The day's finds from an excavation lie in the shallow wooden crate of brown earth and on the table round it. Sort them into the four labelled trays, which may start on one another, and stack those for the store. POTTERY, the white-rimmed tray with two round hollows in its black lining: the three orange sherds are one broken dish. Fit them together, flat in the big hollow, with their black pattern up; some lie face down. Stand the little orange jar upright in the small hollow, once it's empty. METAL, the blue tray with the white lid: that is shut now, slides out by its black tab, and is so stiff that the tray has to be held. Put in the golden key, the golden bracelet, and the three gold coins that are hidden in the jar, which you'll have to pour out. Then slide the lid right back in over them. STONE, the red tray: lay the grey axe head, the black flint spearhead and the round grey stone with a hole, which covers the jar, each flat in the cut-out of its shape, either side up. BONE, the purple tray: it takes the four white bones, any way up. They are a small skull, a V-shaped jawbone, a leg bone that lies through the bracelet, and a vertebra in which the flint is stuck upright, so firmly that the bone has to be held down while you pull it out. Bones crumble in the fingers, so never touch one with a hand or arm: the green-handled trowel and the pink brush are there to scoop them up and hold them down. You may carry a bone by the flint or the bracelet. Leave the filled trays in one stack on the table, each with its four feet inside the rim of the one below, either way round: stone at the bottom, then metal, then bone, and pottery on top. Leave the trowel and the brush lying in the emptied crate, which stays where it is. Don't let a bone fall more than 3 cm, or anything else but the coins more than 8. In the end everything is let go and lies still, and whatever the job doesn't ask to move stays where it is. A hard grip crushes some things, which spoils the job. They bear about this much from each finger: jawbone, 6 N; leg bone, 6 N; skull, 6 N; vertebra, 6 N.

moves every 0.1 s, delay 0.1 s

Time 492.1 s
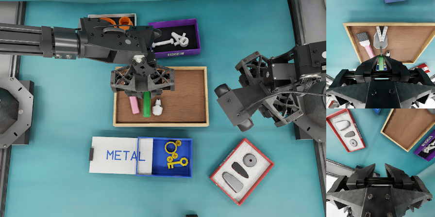C578 R550636284500600497450502587032 L484655291500599488600500500018

L500501507
L501499501
L500498499
L500496496501500500490
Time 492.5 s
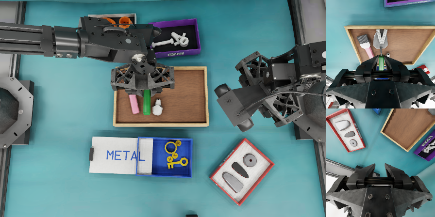C578 R550636284500600497450502587032 L484655292500599489600500500018

L501493494503501500490
L502494492506501500490
L503495490508501499490
L503497490509501498490
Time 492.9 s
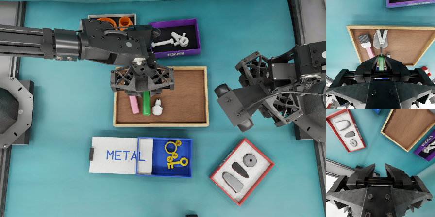C578 R550636284500600497450502587032 L483656291498600493600502501018

L502499492511501498490
L502498495510501498490
L503497495508502498490
L502496497505501498490
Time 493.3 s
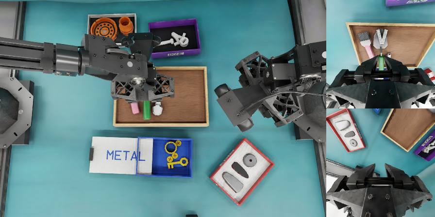C578 R550636284500600497450502587032 L483657289498600503600502501018

L502495497503501498490
L502495498
L502494498
L502493498
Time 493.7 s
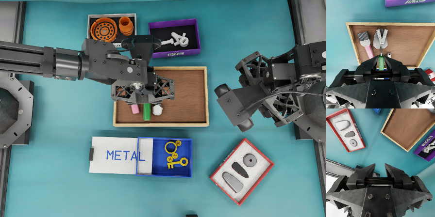C578 R550636284500600497450502587032 L484658289498600506600502500018

L502494497
L502494498
L501496499
L501497500
L501498500
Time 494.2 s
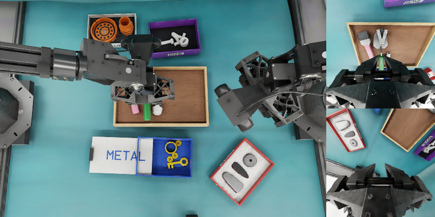C578 R550636284500600497450502587032 L484656289499600507600501500018

hold
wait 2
L500500499501500500490
L500499499503500500490
L500497498504500499490
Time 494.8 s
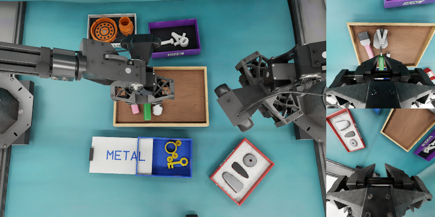C578 R550636284500600497450502587032 L484656289499600508600500500018

L501492500504500498490
L501489501504500499490
L502487506504497499490
L504486510504495499490
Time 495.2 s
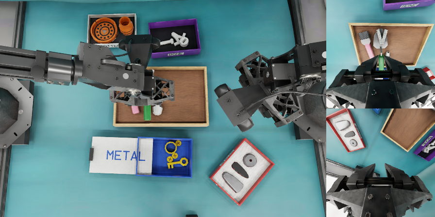C578 R550636284500600497450502587032 L484654289500599512600499501018

L509485516502492499490
L512485519501490499490
L514491528500486499490
L515498533500484500490
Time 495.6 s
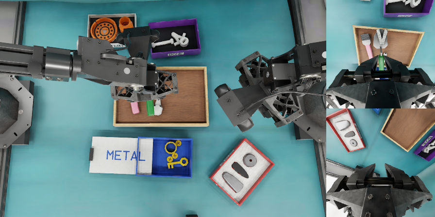C578 R550636284500600497450502587032 L486649292500599515599498510018

L515503535499482501490
L515504534499482501490
L514505534499482501490
L515504534499483500490
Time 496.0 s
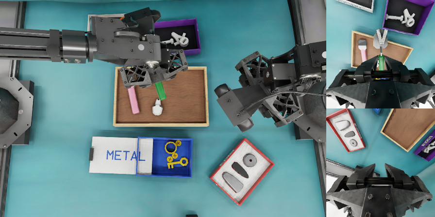C578 R550636284500600497450502587032 L491648301498599514595498530018

L514504533499483500490
L514504533499483500490
L514504534499482500490
L514504534499482501490
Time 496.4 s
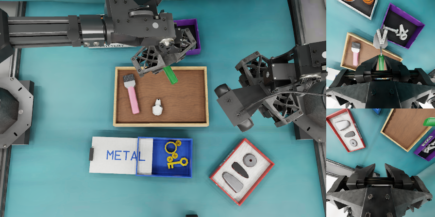C578 R550636284500600497450502587032 L497648311496599513587498549018

L514504534499483501490
L513503531499484500490
L509503523499489500490
L507504519499490499490
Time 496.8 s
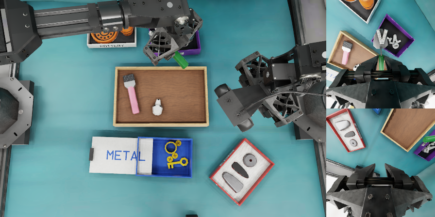C578 R550636284500600497450502587032 L502648320493599510575499566018

L507505518499491499490
L507505517499491499490
L505507517498492499490
L504506515498494498490
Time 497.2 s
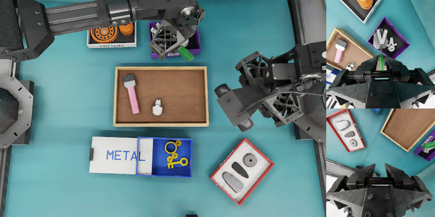C578 R550636284500600497450502587032 L505649323493599509570498572018

L502505514498494498490
L502503511498496498490
L501505510497497497490
L501505509496498495490
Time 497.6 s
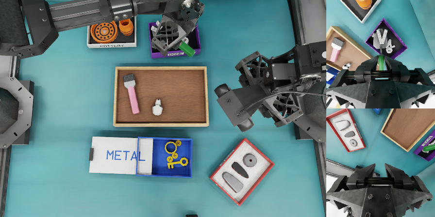C578 R550636284500600497450502587032 L506650326496600506566498575018

L499504509495498494490
L497500508494499493490
L497495506494499493490
L498491507496499493490
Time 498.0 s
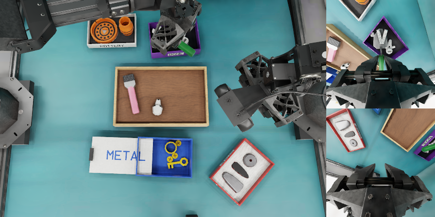C578 R550636284500600497450502587032 L506653327501600500565499576018

L498491506497499495490
L498492505498500497490
L499493504
L499494504
